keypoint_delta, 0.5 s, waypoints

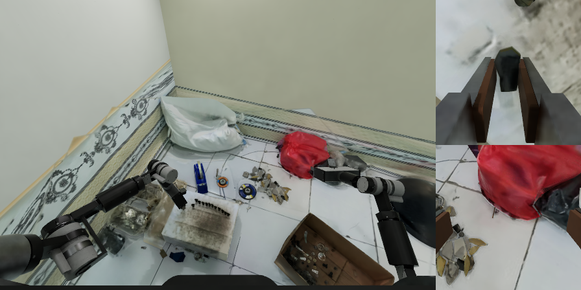R 474 795 562, 0 69 72, 100 -2 1, 74. L -178 933 442, 24 96 -10, 62 -24 -75, 13. Base. Camera 1072, -1 75 67, 100 1 0

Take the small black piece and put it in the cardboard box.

R500500500 L512475458562467511573473477 B500500499
